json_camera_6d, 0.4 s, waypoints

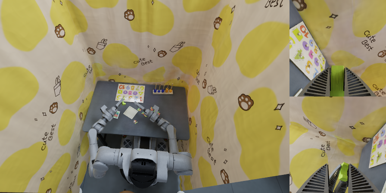R -80 64 1403, -80 -58 19, 6 23 97, 46. L -217 40 1439, 53 -66 54, 34 -42 -84, 31. Camera 1384, 2 -54 -84
{"right": {"position": [-0.080, 0.064, 1.403], "rotation": [0.603, -0.785, 0.142, 0.065, 0.226, 0.972], "gripper": 0.046}, "left": {"position": [-0.217, 0.040, 1.439], "rotation": [-0.781, -0.624, 0.004, 0.335, -0.425, -0.841], "gripper": 0.031}}

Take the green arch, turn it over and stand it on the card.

{"right": {"position": [-0.006, 0.088, 1.382], "rotation": [0.685, -0.728, 0.006, 0.225, 0.219, 0.949], "gripper": 0.047}, "left": {"position": [-0.248, 0.070, 1.440], "rotation": [-0.317, -0.924, -0.212, 0.744, -0.104, -0.660], "gripper": 0.025}}
